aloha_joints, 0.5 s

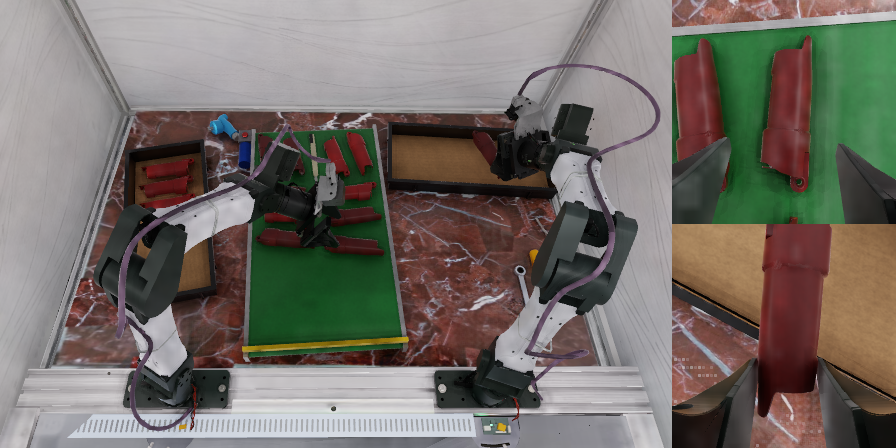R joints -19 105 82 -27 -32 -31, 463 -381 136, 69 32 -65, 42 -91 0, 37. L joints -30 103 68 -16 52 43, 306 -6 115, -5 -88 -48, -100 6 0, 64. Camera -182 6 952, 51 -1 -86, 0 -100 1
[-0.531, 1.798, 1.191, -0.279, 0.903, 0.755, 0.72, -0.323, 1.830, 1.427, -0.467, -0.555, -0.541, 0.41]

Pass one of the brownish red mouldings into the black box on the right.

[-0.542, 1.799, 1.166, -0.245, 0.899, 0.734, 0.72, -0.431, 2.097, 1.658, -0.319, -0.293, -0.298, 0.18]
